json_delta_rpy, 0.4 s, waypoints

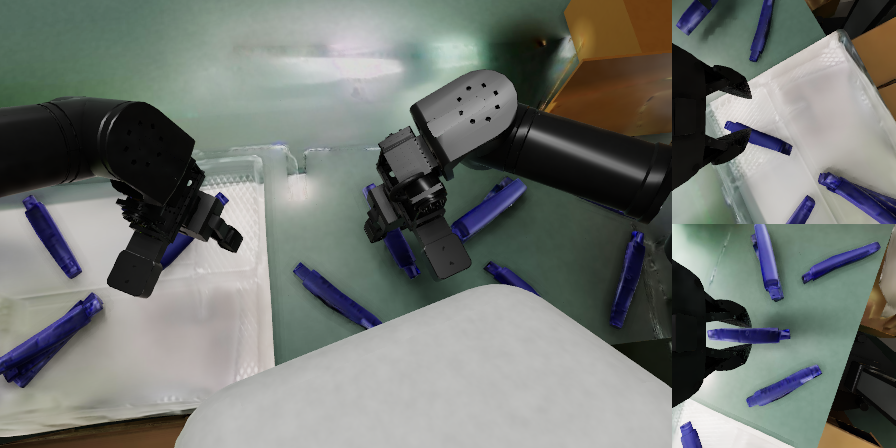R 377 -100 51, 0 0 -100, -30 95 0, 32. L 397 189 64, 0 -1 -100, 49 87 0, 58. Camera 144 21 869, 30 -4 -95, -13 -99 0

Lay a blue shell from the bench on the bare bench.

{"right": {"position": {"x": -15.2, "y": 12.8, "z": 2.3}, "rotation": {"roll": -0.1, "pitch": -0.3, "yaw": 13.4}, "grip": 0.00}, "left": {"position": {"x": 16.4, "y": 27.1, "z": 3.0}, "rotation": {"roll": 0.1, "pitch": 0.0, "yaw": -9.5}}}
